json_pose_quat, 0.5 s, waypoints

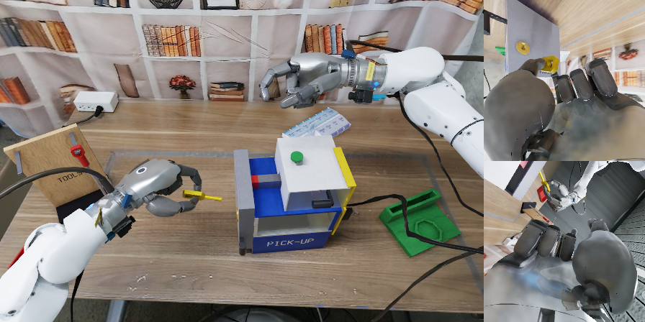R 538 5 425, -73 64 -24, -68 -71 20, 31, tips -55 -136 238, -53 -176 237, -21 -135 138, -1 -137 134, 13 -143 127. L 467 161 220, 15 -57 -81, 98 -2 20, 6, tips -57 157 213, -58 173 213, -33 154 123, -15 157 118, 1 164 112. Camera 107 65 789, 63 0 -78, 0 -100 0
{"right": {"position": [0.538, 0.005, 0.425], "rotation": [0.155, -0.705, 0.351, 0.597], "gripper": 0.031, "thumb": [-0.055, -0.136, 0.238], "index": [-0.053, -0.176, 0.237], "middle": [-0.021, -0.135, 0.138], "ring": [-0.001, -0.137, 0.134], "little": [0.013, -0.143, 0.127]}, "left": {"position": [0.467, 0.161, 0.220], "rotation": [0.275, 0.700, 0.643, -0.145], "gripper": 0.006, "thumb": [-0.057, 0.157, 0.213], "index": [-0.058, 0.173, 0.213], "middle": [-0.033, 0.154, 0.123], "ring": [-0.015, 0.157, 0.118], "little": [0.001, 0.164, 0.112]}}

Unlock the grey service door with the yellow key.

{"right": {"position": [0.539, 0.004, 0.425], "rotation": [0.156, -0.705, 0.351, 0.596], "gripper": 0.034}, "left": {"position": [0.451, 0.162, 0.180], "rotation": [0.293, 0.629, 0.688, -0.212], "gripper": 0.000}}
